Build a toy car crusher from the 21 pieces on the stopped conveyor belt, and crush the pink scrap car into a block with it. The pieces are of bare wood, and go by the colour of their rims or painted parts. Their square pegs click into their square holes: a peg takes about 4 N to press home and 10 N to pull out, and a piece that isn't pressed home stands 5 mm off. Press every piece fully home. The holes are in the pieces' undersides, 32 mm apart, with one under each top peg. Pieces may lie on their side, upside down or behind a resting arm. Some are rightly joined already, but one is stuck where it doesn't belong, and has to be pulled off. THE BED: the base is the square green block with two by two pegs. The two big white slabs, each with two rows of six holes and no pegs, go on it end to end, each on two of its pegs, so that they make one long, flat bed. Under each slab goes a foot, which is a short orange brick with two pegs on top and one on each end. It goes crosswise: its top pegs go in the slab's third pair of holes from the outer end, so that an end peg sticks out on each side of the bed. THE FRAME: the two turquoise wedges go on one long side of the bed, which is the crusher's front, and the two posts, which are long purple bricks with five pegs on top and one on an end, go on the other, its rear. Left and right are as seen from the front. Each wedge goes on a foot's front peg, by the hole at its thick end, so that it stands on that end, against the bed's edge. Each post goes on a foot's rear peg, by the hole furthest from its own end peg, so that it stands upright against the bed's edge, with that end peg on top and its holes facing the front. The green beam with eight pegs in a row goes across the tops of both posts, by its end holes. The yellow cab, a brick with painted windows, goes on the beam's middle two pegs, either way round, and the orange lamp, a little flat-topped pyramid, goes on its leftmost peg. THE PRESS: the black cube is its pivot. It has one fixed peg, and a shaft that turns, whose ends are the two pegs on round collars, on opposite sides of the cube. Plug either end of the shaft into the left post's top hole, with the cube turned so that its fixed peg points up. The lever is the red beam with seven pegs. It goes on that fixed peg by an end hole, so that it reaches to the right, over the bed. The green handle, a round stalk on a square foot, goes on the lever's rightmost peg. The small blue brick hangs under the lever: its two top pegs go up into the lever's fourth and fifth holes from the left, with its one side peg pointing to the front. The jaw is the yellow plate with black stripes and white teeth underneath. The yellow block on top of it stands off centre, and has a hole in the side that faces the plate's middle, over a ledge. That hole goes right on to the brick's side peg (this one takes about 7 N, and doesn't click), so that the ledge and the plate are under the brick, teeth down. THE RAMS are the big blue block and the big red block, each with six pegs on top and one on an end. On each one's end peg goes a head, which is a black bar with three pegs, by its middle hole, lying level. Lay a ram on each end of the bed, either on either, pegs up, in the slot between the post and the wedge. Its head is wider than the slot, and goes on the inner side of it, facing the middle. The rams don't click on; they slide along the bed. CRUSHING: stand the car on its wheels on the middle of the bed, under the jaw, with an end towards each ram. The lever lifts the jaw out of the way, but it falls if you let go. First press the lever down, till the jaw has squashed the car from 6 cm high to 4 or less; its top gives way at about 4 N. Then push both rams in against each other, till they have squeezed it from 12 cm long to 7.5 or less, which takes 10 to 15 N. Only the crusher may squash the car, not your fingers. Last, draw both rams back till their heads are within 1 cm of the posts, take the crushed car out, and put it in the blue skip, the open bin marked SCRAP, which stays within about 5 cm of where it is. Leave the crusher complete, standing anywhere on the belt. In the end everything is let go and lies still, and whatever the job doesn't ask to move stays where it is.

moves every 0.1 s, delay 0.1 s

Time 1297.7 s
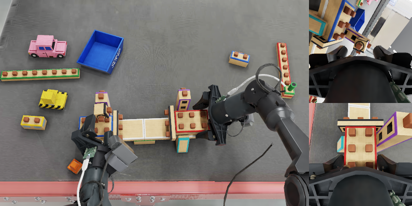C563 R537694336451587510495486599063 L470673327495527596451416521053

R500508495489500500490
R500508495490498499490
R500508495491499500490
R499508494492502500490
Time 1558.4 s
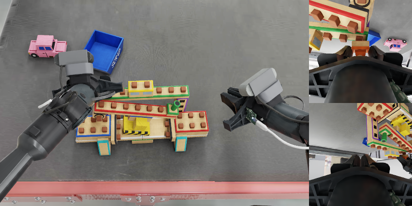C563 R547651338448556565421498439000 L466664352504572570401511494031

L503510490495499498490
L507510491495499497490
L509510493495500497490
L510508495497500497490
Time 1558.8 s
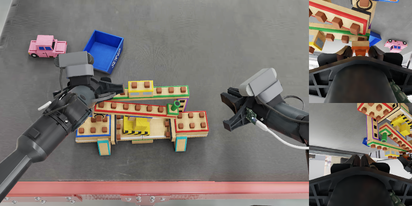C563 R547651338448556565421498439000 L467665351505572569401513494031

L512506495497501497490
L512507495497501497490
L510507496497501498490
L507507497497501499490
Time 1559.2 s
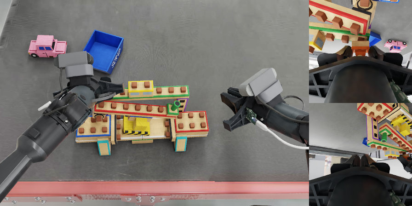C563 R547651338448556565421498439000 L467665351505572569401513493031

L505507498498500500490
L502507499498500501490
L502507499
L502507498
L502507498
L502507498
L502507498
L502507498
L502506499
L502506499
L502506499
L502505499
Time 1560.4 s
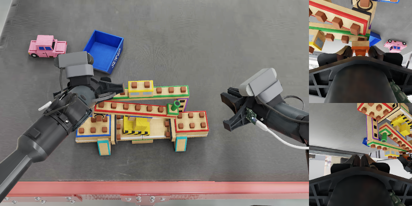C563 R547651338448556565421498439000 L467665351505572569401513493031

L502505498
L502505498
L502505498
L502505498
L502505499
L502504498
L501503499
L501503499
L502503499
L502503499
L501503499
L502503498
L501503499
L502503499
L502503499
L501504498500499502490
L500504498502499504490
L499505498503500505490
L499505498503501505490
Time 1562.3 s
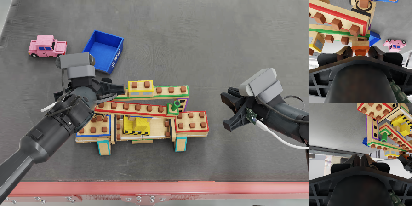C563 R547651338448556565421498439000 L467665351503571570401510493031

L498506498503499505490
L496506498504496505490
L496505498504498506490
L496505499503500506490
